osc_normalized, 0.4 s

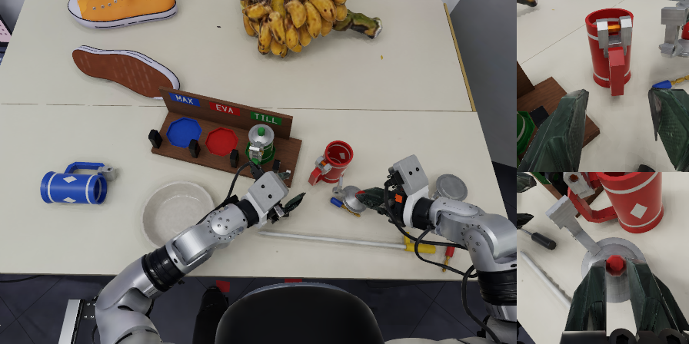R 276 -184 81, 52 58 -63, 47 -81 -35, 15. L 303 -52 82, 52 -80 -29, -85 -53 -7, 43. Camera 79 30 678, 39 -2 -92, -5 -100 0

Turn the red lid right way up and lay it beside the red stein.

[0.083, -0.253, -0.097, -0.327, 0.021, 0.009, 1.00, 0.014, -0.051, -0.019, 0.004, 0.090, 0.067, -0.03]
